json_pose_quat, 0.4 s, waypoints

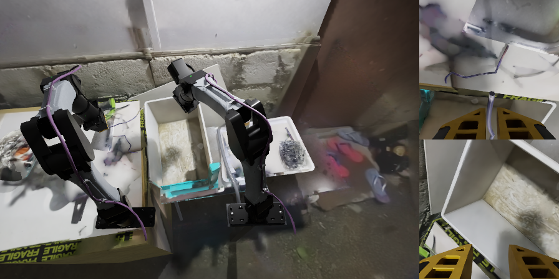R 414 28 136, 41 20 -89, -66 -60 -45, 25. L 317 325 128, 7 -17 -98, 94 35 1, 5. Camera -159 -44 855, 49 -3 -87, -4 -100 1
{"right": {"position": [0.414, 0.028, 0.136], "rotation": [0.184, -0.883, 0.406, -0.149], "gripper": 0.025}, "left": {"position": [0.317, 0.325, 0.128], "rotation": [0.078, 0.569, 0.817, -0.048], "gripper": 0.005}}

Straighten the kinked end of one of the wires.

{"right": {"position": [0.408, 0.030, 0.140], "rotation": [0.188, -0.890, 0.389, -0.147], "gripper": 0.026}, "left": {"position": [0.272, 0.446, 0.100], "rotation": [0.079, 0.346, 0.933, -0.055], "gripper": 0.000}}
